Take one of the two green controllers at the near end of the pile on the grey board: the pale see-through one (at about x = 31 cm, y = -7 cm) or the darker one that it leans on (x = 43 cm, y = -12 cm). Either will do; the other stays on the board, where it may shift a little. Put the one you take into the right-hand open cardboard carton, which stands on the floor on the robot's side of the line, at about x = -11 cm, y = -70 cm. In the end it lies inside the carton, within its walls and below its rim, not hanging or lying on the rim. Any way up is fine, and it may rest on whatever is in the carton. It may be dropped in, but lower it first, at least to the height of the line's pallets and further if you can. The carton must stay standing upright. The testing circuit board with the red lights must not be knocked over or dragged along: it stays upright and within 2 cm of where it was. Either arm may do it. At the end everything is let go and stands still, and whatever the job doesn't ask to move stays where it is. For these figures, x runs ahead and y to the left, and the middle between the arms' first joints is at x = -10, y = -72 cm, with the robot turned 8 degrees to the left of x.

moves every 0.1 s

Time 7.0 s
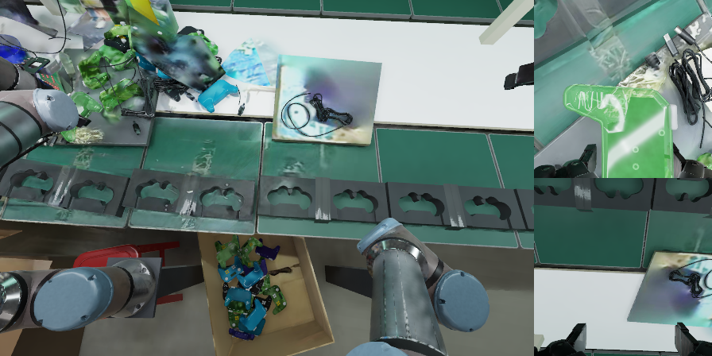C571 R616585324501587550400500502088 L359653354495597525425480563073

L502494500
L501496501
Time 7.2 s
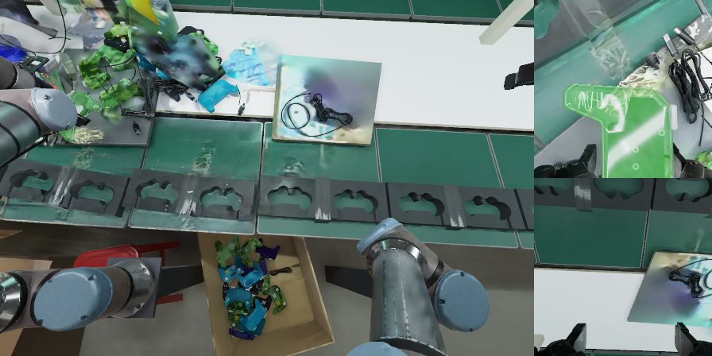C571 R616585324501587550400500502088 L359652354495597525425480563073

hold
hold
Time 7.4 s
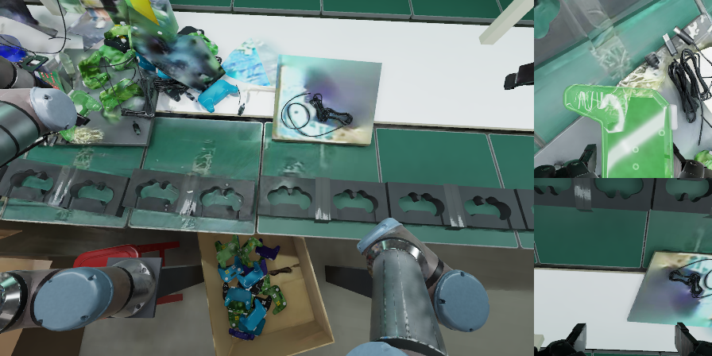C571 R616585324501587550400500502088 L359651354495597525425480563073

hold
hold
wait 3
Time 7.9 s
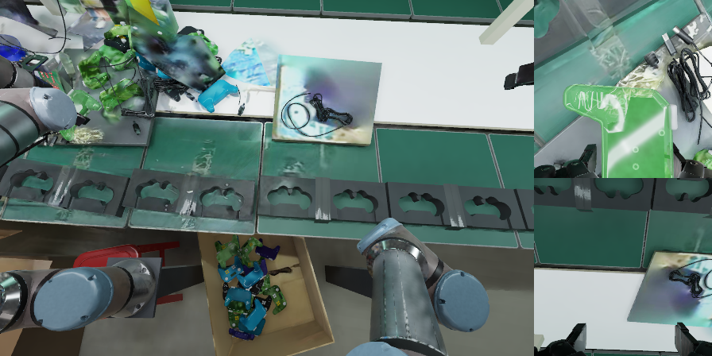C571 R616585324501587550400500502088 L359651354495597525425480563073

hold
hold
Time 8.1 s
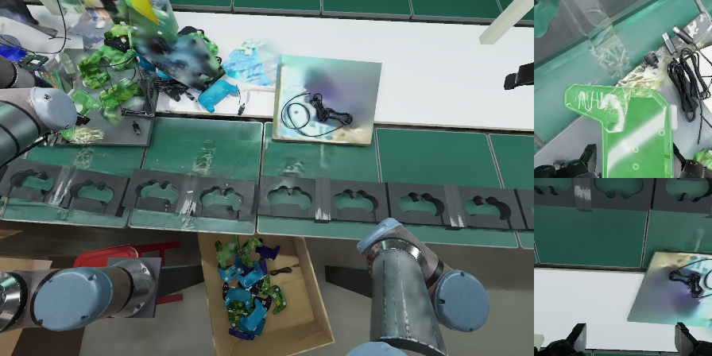C571 R616585324501587550400500502088 L359652355495597525425480563073

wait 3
L503500500
L511500501499501500490
L524501502499502499490
L542501503499503498490
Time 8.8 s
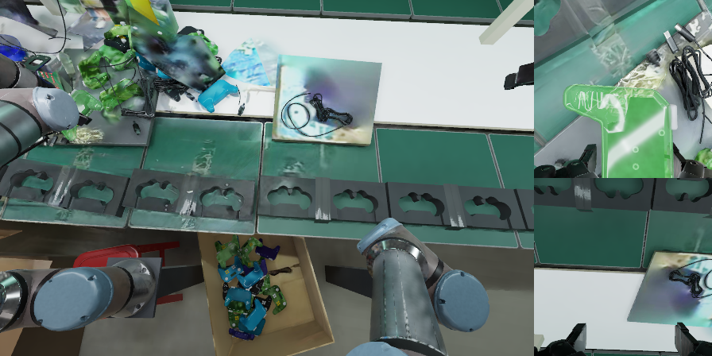C571 R616585324501587550400500502088 L361652355495597525425480564073

L560502503499504497490
L578503502498505496490
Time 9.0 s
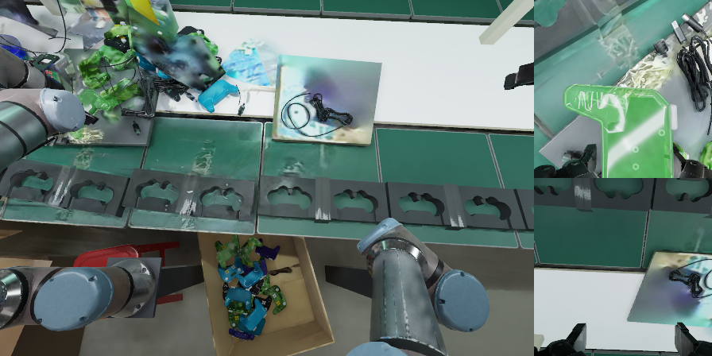C571 R616585324501587550400500502088 L365652355496597525426481564073

L595503498497505495490
L610504493497506495490
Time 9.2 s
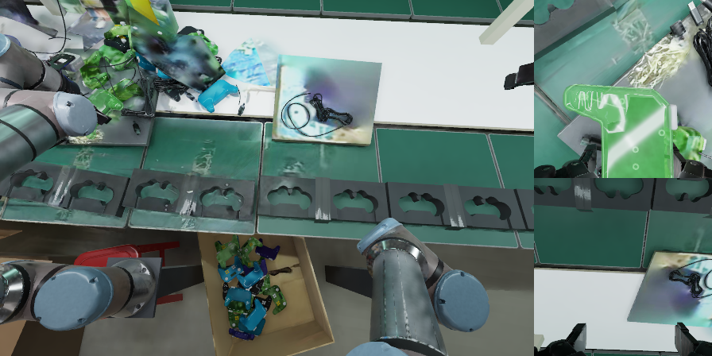C571 R616585324501587550400500502088 L378652356499597524427483566073

L622504485496507495490
L632505475496508495490
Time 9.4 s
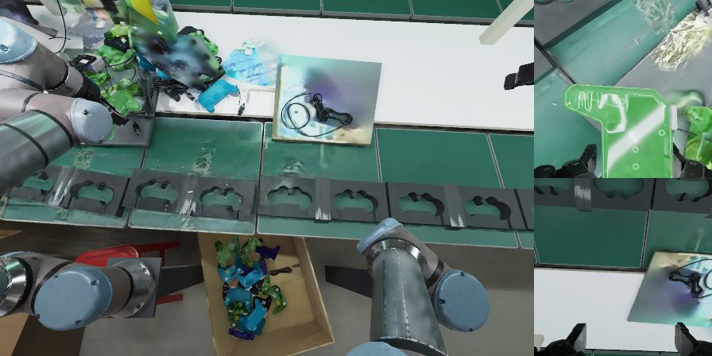C571 R616585324501587550400500502088 L388653355501597523428485568073

L604504477496506496490
L608505467496507496490
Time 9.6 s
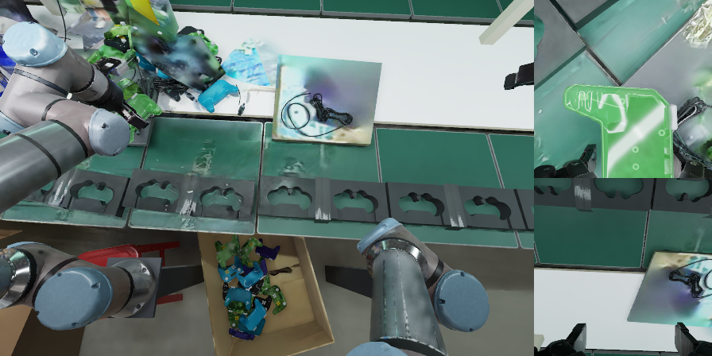C571 R616585324501587550400500502088 L407653352504598521431488571073

L612506457495507497490
L623507443494509497490
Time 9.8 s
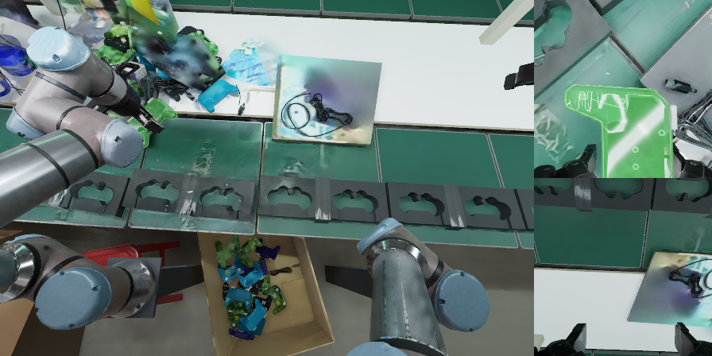C571 R616585324501587550400500502088 L419654348506598519432490573073

L598505450495507498490
L601506438494508498490
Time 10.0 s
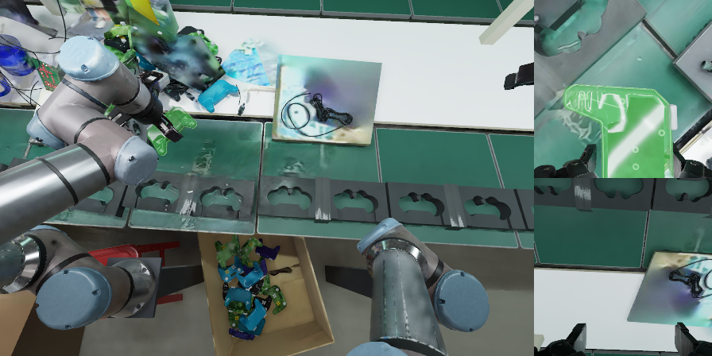C571 R616585324501587550400500502088 L433655341508598516435493576073

L601506426494508498490
L579505439495506499490
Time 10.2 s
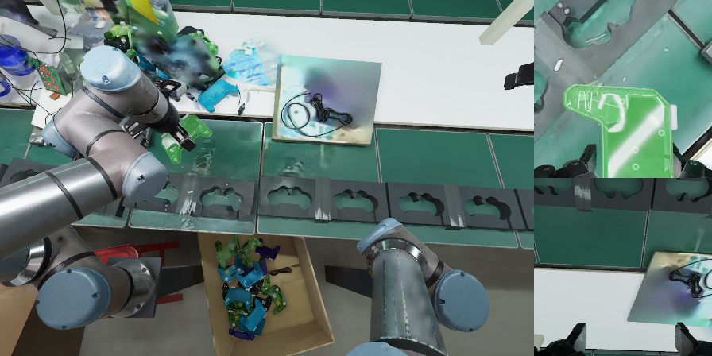C571 R616585324501587550400500502088 L442655336509599514437494577073

L583506425495507499490
L582507412494508500490
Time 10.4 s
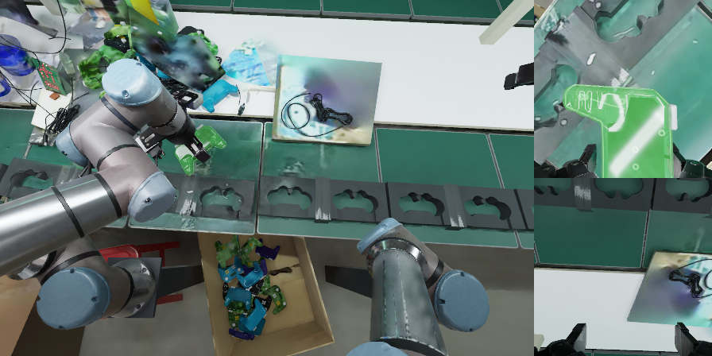C571 R616585324501587550400500502088 L452656328509599512439496579073

L584509396494509501490
L565507414495507501490
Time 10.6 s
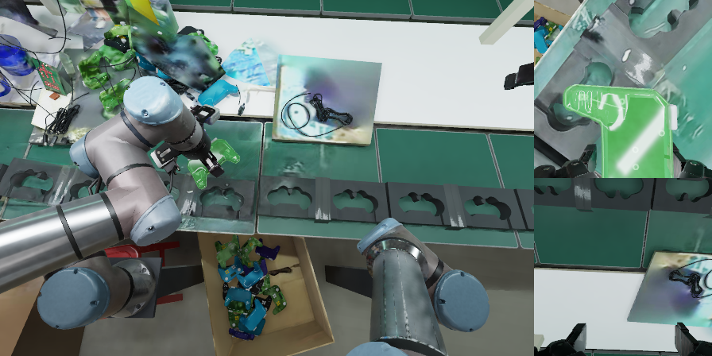C571 R616585324501587550400500502088 L465657314510599509442499582073

L560508405495508501490
L553508398495508502490
